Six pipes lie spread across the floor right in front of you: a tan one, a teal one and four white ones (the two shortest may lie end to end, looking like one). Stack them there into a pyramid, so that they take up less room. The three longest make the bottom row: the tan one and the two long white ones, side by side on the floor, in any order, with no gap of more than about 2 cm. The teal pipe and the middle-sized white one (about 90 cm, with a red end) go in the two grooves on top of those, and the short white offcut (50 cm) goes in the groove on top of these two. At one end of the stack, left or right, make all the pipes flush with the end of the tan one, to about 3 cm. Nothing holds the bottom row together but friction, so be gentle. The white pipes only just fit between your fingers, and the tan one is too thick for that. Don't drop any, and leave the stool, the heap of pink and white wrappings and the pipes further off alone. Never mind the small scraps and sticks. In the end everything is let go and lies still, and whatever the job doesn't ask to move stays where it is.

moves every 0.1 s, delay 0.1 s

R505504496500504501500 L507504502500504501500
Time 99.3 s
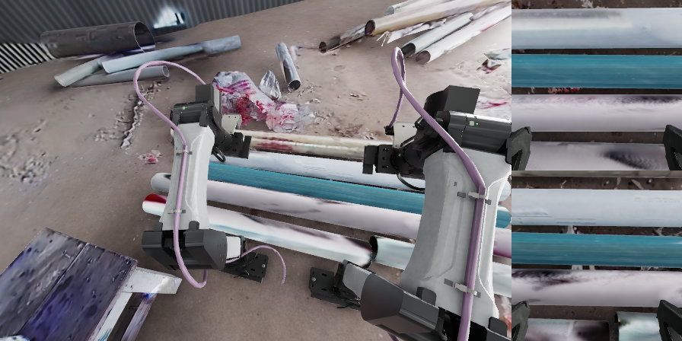C553 R573608321511588546597500477090 L470610350512590543597499475090

R511508491499507501500 L514508504500508501500
R519514484499514502500 L525514508499515502500
R525515479500518502500 L533518512500520503500
R519509485501515501500 L526514511500516502500
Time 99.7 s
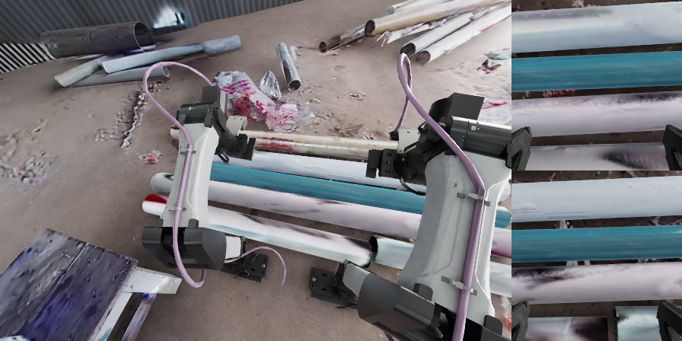C553 R577612317513589543595502469090 L475613351514590540595499468090

R520509485502516501500 L527515512501518502500
R523512484502518501500 L530514513502520502500
R521512485501516501500 L529513510501518502500
R523512483501517501500 L533516511501520502500
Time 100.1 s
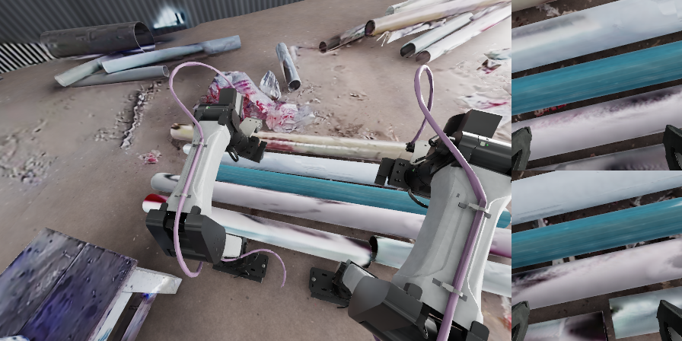C553 R584617311518590539588503453090 L483618354518591536587502452090

R525513483501518501500 L534517512501521501500
R521511484501516501500 L529514510501519501500
R523512483501517501500 L532516511500520501500
R525513482501519501500 L535516511500522501500
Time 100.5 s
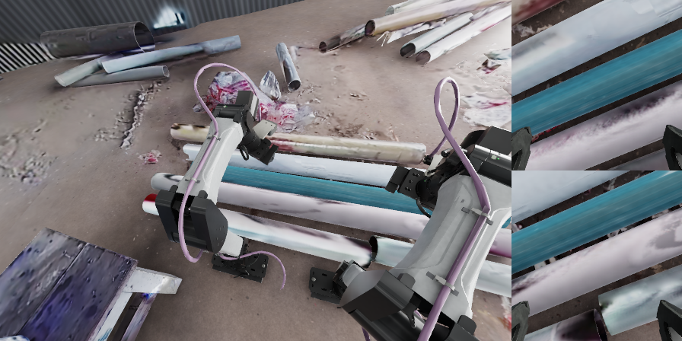C553 R591622305522591534577505437090 L493624357522592531576504435090

R521512485501516500500 L531513509501519500500
R523513483500518500500 L534513510501521500500
R526515481500519501500 L536511512502523500500
R523512484500516501500 L532509510502520500500
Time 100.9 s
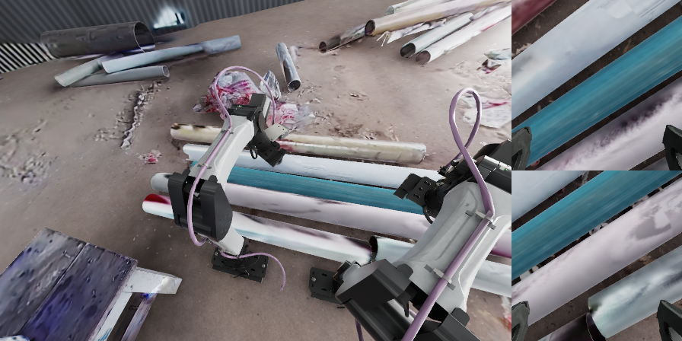C553 R597626300526592530567505426090 L501630359525593525564504423090

R526515482499518501500 L535510511501521500500
R527518481499519502500 L537510512502522500500
R523516484499517501500 L533506511502520499500
R525518481499519502500 L535510510501521499500
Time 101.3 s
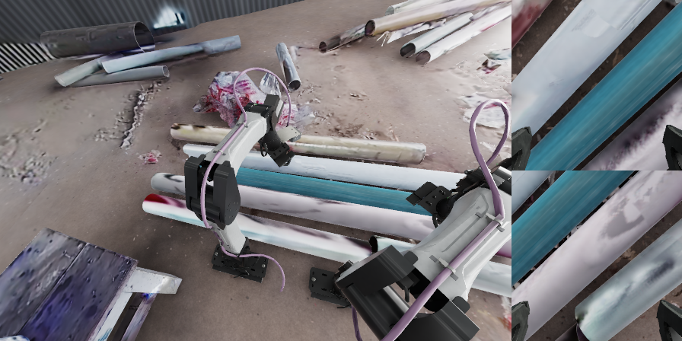C553 R604631293529593524552506414090 L510636362527594520548505412090

R527518481499520501500 L536512509500523500500
R523515484499516501500 L532508508501520499500
R525517481498518501500 L535512507500522500500
R527518479498520501500 L536513507499523500500
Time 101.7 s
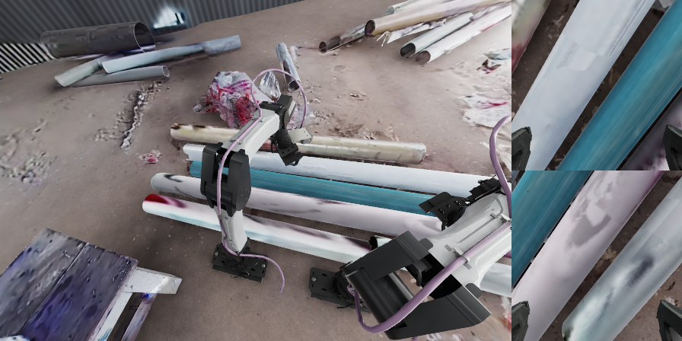C553 R611637288530594517536506407090 L519641365528595514530505405090

R523516482499517501500 L532509507500520500500
R525518479498519502500 L533514504498521501500
R527519478498520502500 L534516501497523501500
R523515482499517501500 L530512502498520500500
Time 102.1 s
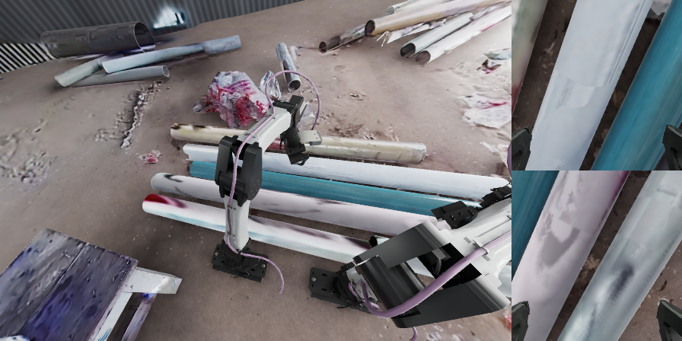C553 R618642282530595511519505402090 L529645369529595510512506401090

R526516480498519501500 L531516500497521501500
R527513480499520500500 L530516498496522502500
R525512482499518500500 L527512500496519501500
R525509482498517499500 L522512495495517501500
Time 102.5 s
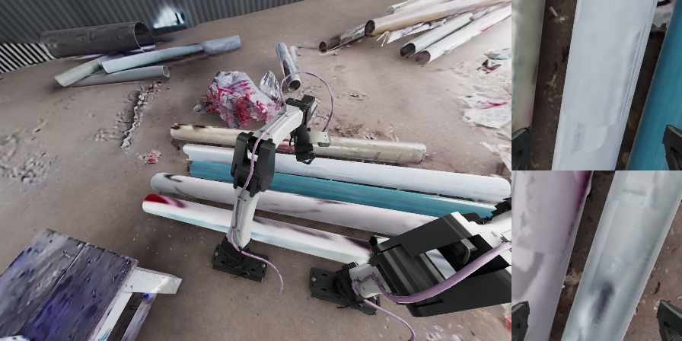C553 R624649276527596504501503400090 L539650373529596505493508401090

R524505485498515498500 L514510491495514502500
R524503486498514498500 L512507491495512502500
R521504486499513499500 L512507492495510501500
R516502489499510499500 L509506491495508501500
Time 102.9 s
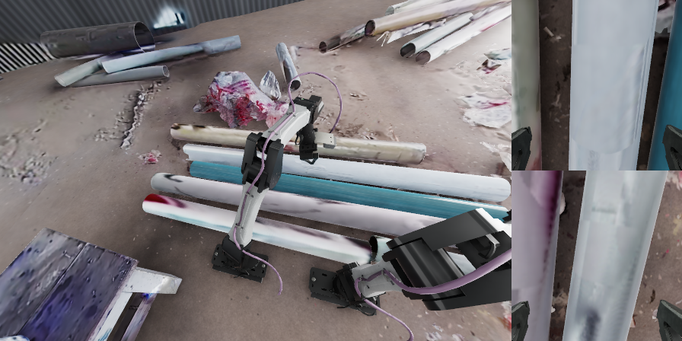C553 R630653272526596498486502401090 L544652374528596501480507402090

R513501491499509499500 L505506490495506501500
R512500492498508499500 L503504489495504500500
R513501492498508499500 L503503490495503500500
R512501491498507499500 L504503490496503500500
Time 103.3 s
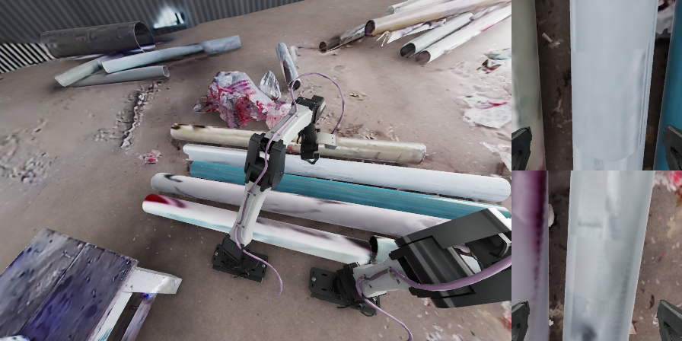C553 R632654270526597497480502402090 L544653374527596500478506403090

R512501491498507499500 L504503491496503500500
R511501492499507499500 L504503492496503499500
R510499494499506499500 L502502495497502499500
R508498495499504499500 L500501497
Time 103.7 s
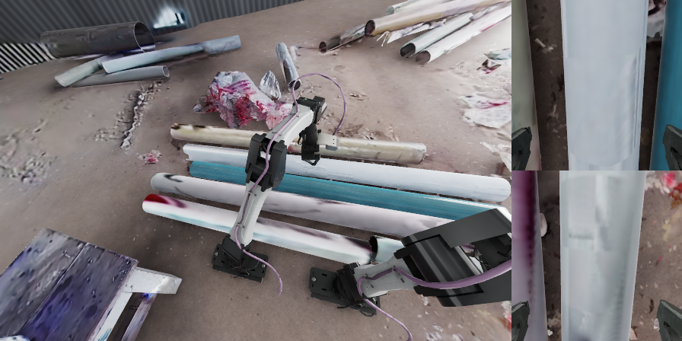C553 R634656268525597495475501403090 L545654372527596496475503403090

R506497496498503499500
R505497496498502499500
R505498496
R505498497
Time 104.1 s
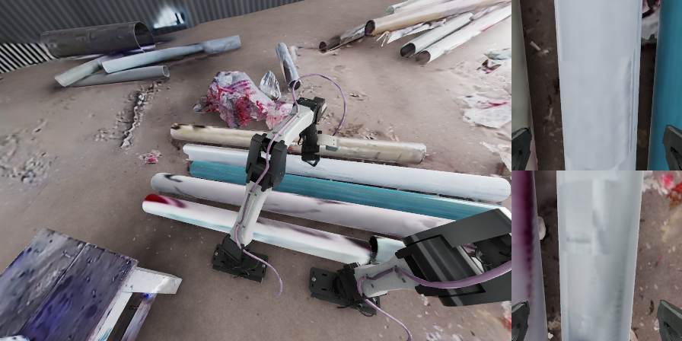C553 R635655268526597494474501403090 L545654372527596495475503403090

R504498497
R502499498
hold
hold
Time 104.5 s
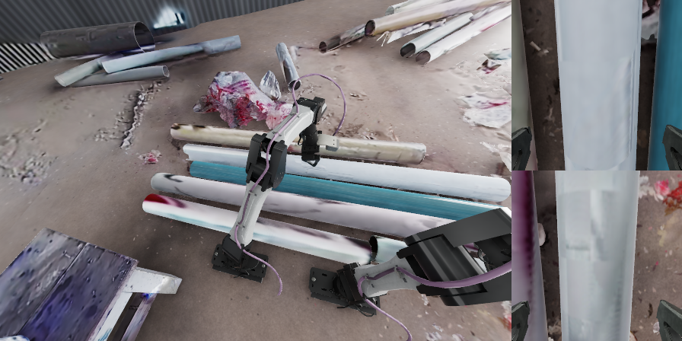C553 R636655268526596493473500404090 L545654372527596495475503403090

hold
hold
L500511500
L500522500
L500532500
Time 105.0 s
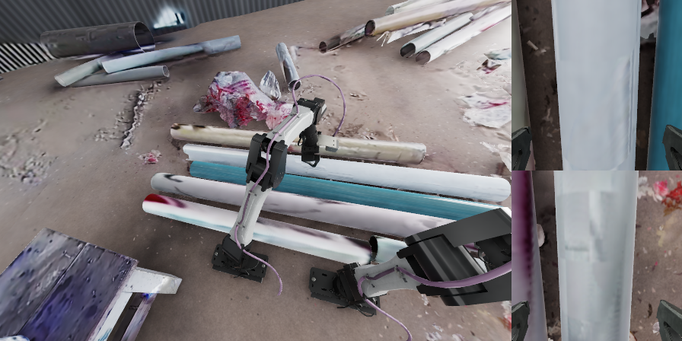C553 R636655267526596493473500404090 L545657371526596494475501403090

L502528504503499499500
L504518507505499497500
L505513508505499497500
L503511506504499498500
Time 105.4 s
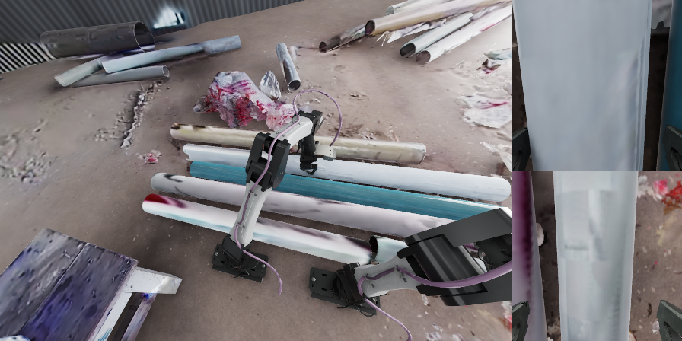C553 R636655267526596493473500404090 L545669371526596494474500403090

L502509504503499499500
L501506503
L501506503
L501506503
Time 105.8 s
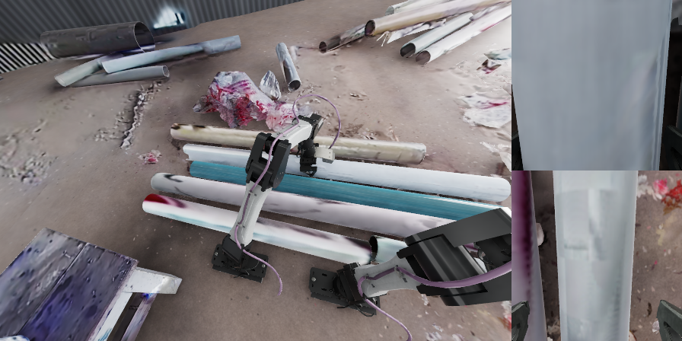C553 R636655267526596493473500404090 L545672371526596494474501403090

L500508502
L500509502
L500511502
L500509503
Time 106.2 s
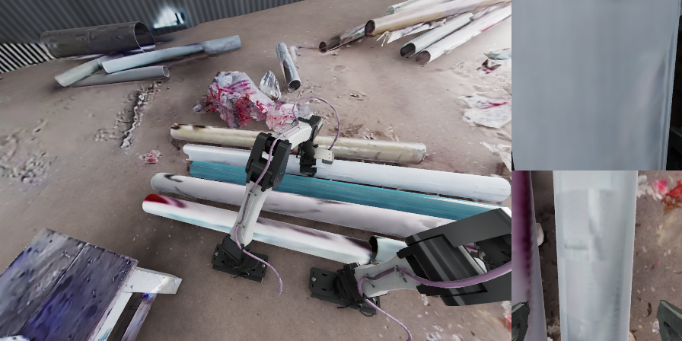C553 R636655267526596493473500404090 L545674371527596495474502403090

L500508502
L500507502
L499507501
L499506501
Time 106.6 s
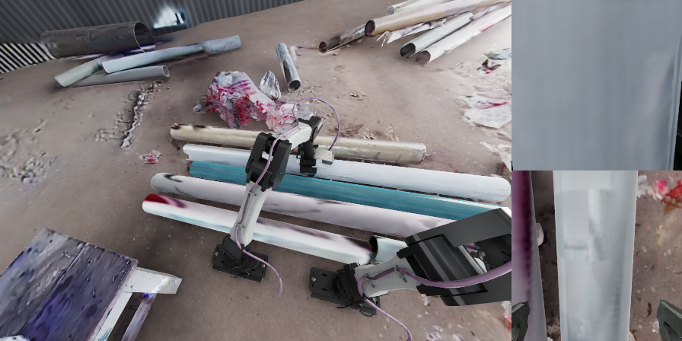C553 R636655267526596493473500404090 L545674372527596496474503403090

L499506501
L499506500
L499506500
L498506500
L499504500
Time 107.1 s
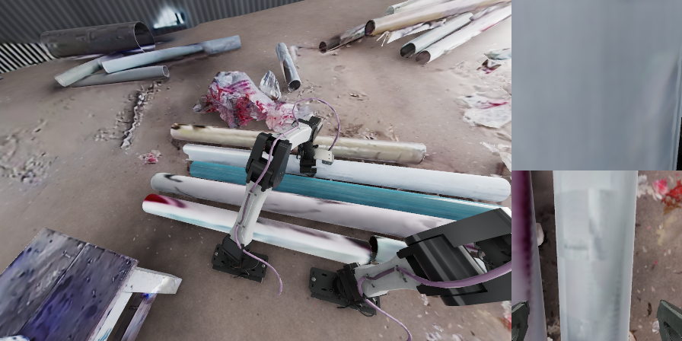C553 R636655267526596493473500404090 L545675372527596496474503403090

L499502500
hold
hold
hold
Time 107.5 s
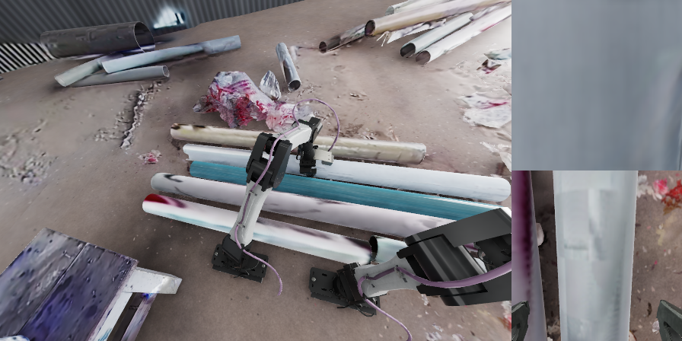C553 R636655267526596493473500404090 L545675372527596496475503403090

L500500500500500500473
L500500500500500500473
L500500500500500500478
L500500500500500500478
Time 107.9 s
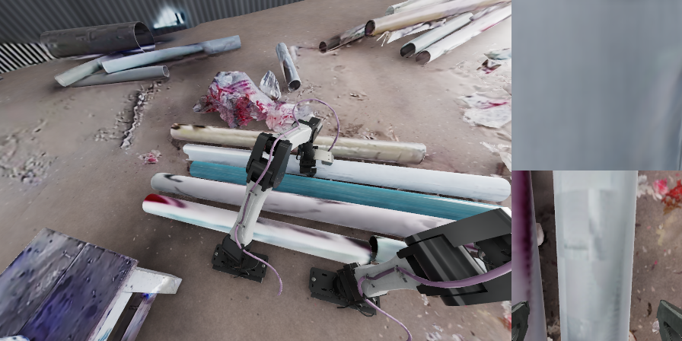C553 R636655267526596493473500404090 L545675372527596496475503403086

L500500500500500500478
L500490501
L499481501
L499467502
L498453504
L490440507
L482427511503500498490
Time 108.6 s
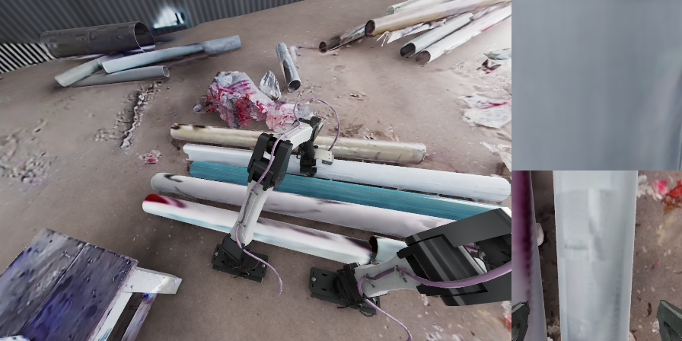C553 R636655267526596493473500404090 L545675371524597492475498403086

L485430511505501497490
L476436518507501495490
L470445521508502494490
L470448521508502493490
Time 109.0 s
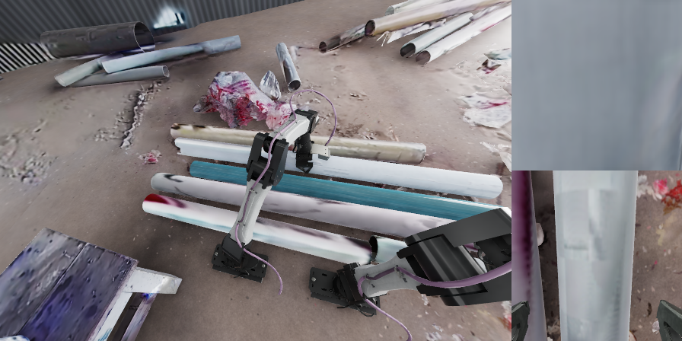C553 R636655267526596493473500404090 L537669374520597490476494403086

L467448522509502493490
L465449523510502493490
L467449521510503493490
L465449520510503494490
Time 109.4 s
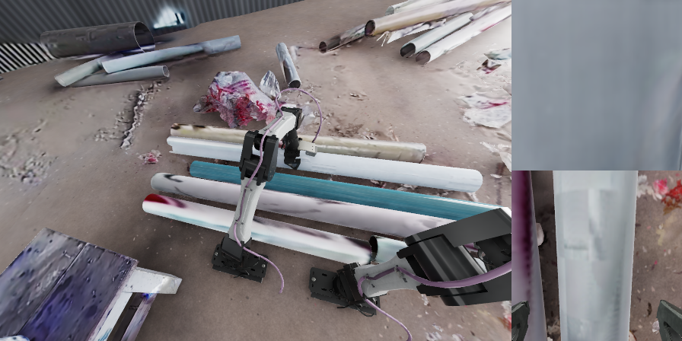C553 R636655267526596493473500404090 L526669380520597489477494403086

L463449521510503494490
L466449519510503494490
L465450520510504494490
L465450521511504494490
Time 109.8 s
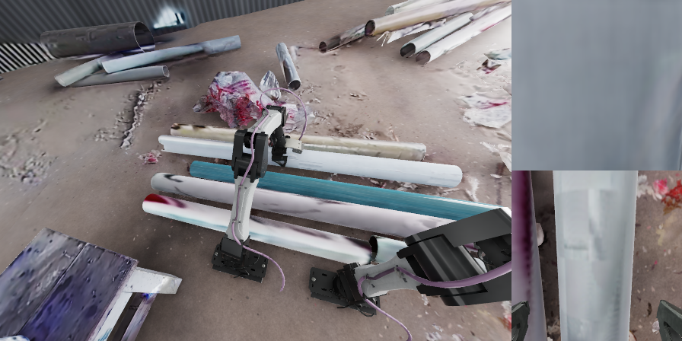C553 R636655267526596493473500404090 L512669385520597490478494403086

L467451521511504495490
L473457520511504495490
L479463518510504495490
L486468514509504494490
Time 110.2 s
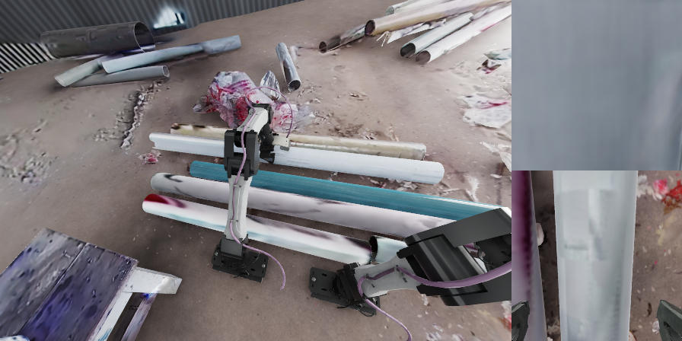C553 R636655267526596493473500404090 L501668389520598492478496403086

L490469513509504494490
L494467513510504495490
L496466512510503495490
L497467511510503495490
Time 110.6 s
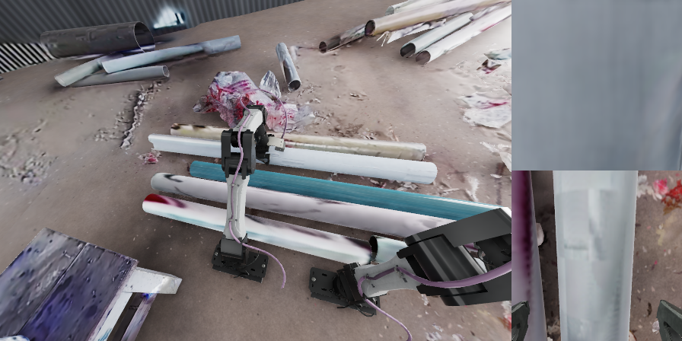C553 R636655267526596493473500404090 L497670391521597492477497403086

L497469509509503496490
L496471508508502496490
L495472508508502496490
L494472509508502496490
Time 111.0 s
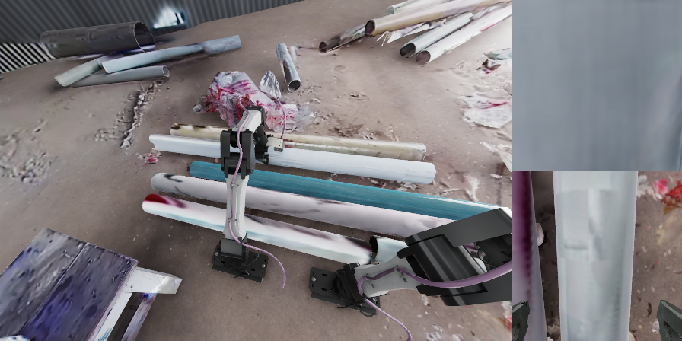C553 R636655267526596493473500404090 L496672392522597492477497403086

L495470509509502497490
L497468509509502497490
L498466509509502497490
L499463509509502497490
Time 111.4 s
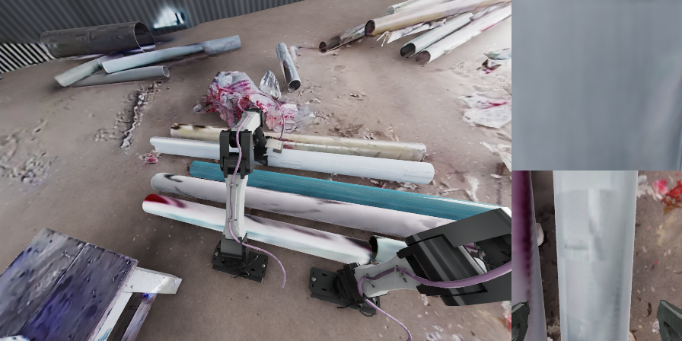C553 R636655267526596493473500404090 L495674391522597492477497403086

L499463510509502497490
L499463509509502497490
L499463509509502498490
L501464508508502498490
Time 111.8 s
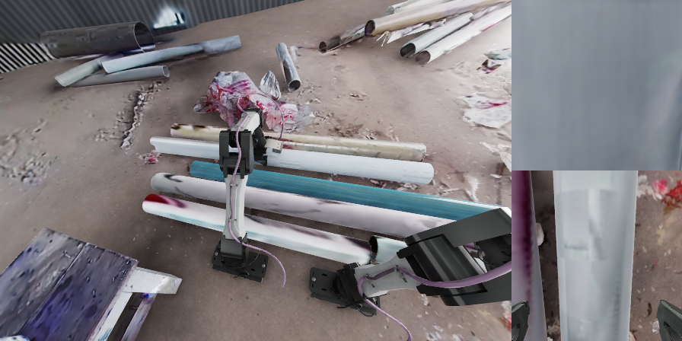C553 R636655267526596493473500404090 L494674392522597492476498403086

L503465507508502498490
L504468506507501497490
L505474503505500497490
L506482501503499496490
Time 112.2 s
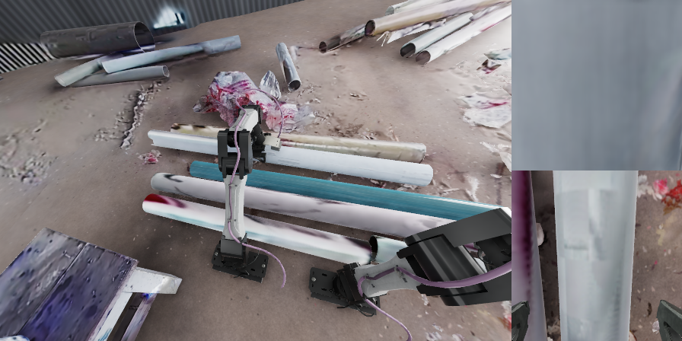C553 R636655267526596493473500404090 L493668393521598496474502404086

L505492501501499497490
L505501501500499497490
L505505501499499497490
L505506501499499497490
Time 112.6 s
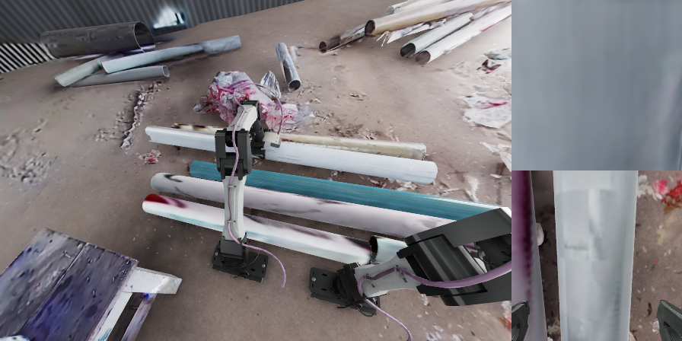C553 R636655267526596493473500404090 L493664394522597499473505404086

L504506501
L503506501
L502506502
L500507502
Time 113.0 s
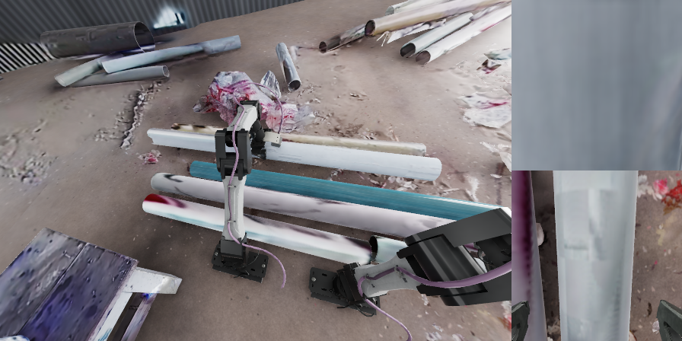C553 R636655267526596493473500404090 L495663394525597499474505404086

L499507501
L499507500
L499507500
L499507499
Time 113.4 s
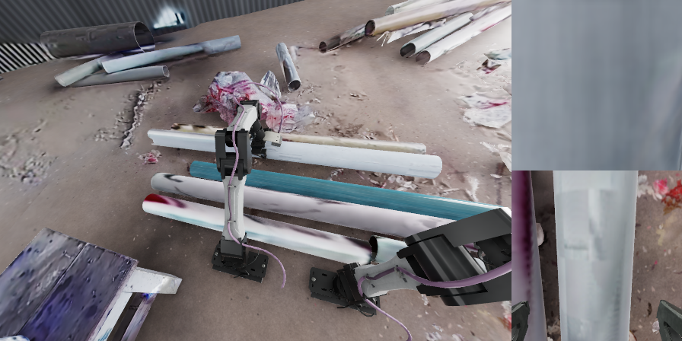C553 R636655267526596493473500404090 L495663394525597500475506403086

L498507498
L499513500
L499519501
L499525501498499500490
L499529501
L499524500
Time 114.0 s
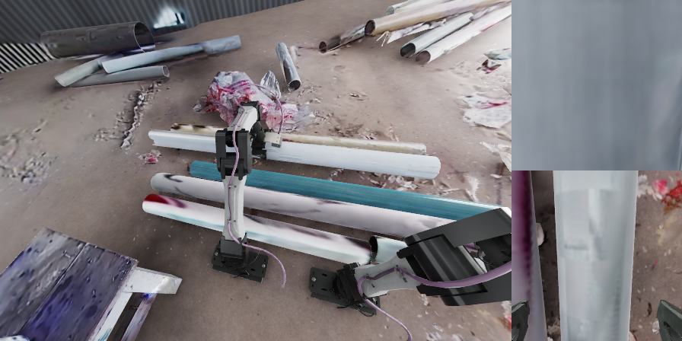C553 R636655267526596493473500404090 L495667395525597500475506403086

L500520501
L499516501
L499514500
L499513499
